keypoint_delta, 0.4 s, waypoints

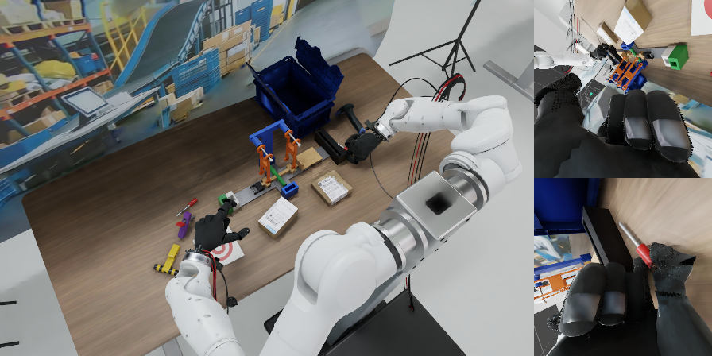R 319 1182 857, -25 91 33, 80 0 60, 12, tips -6 -128 187, -6 -157 187, -19 -128 102, 4 -122 105, 16 -120 95. L -85 971 462, 84 33 43, -43 -8 90, 68, tips -39 94 196, -38 181 201, -21 118 118, -1 114 120, 10 115 110. Camera 1187, 0 85 53, 100 0 0

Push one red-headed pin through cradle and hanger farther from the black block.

R500493499512501507492501492t499501501i500500500 L500500500497500505501500497t501501500i501499500
